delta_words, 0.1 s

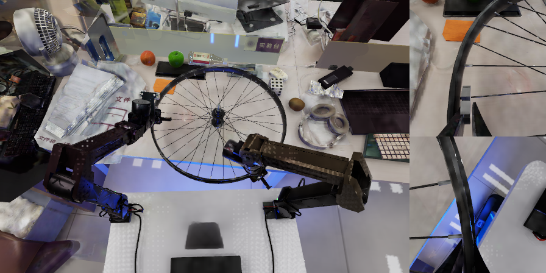R 174 810 285, 22 97 11, 50 -1 -87, 10. L -211 790 542, 10 63 77, 99 1 -14, 8. Camera 896, -1 88 47, 100 1 0

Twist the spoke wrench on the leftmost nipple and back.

R right 0 close 10 L left 1 down 1 away 1 tipnear 9 tipleft 1 close 8
